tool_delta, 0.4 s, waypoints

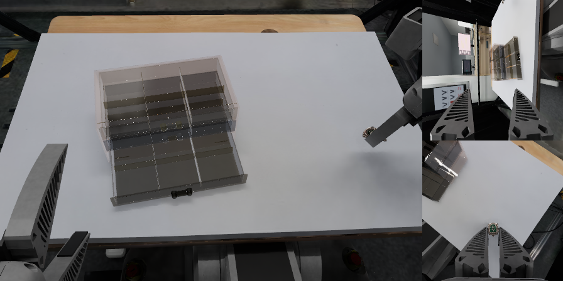R 305 485 361, -12 98 14, 76 0 64, 31. L -144 365 174, -4 35 94, 1 94 -35, 119. Camera 554, 3 82 57, 100 -3 0

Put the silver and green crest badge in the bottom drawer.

R574373501494499536490 L500500500500500500501
